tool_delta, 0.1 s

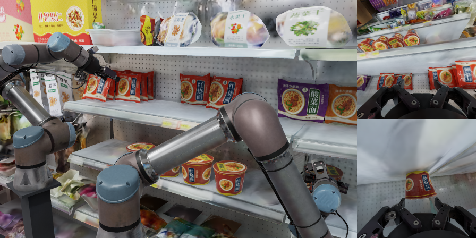R 563 523 1150, 40 18 90, -90 -13 43, 88. L -297 184 1468, 57 55 61, -73 0 68, 87. Camera 632, 0 24 97, 100 0 0

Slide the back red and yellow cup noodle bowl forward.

R487454499496499505500 L500500500500500500501
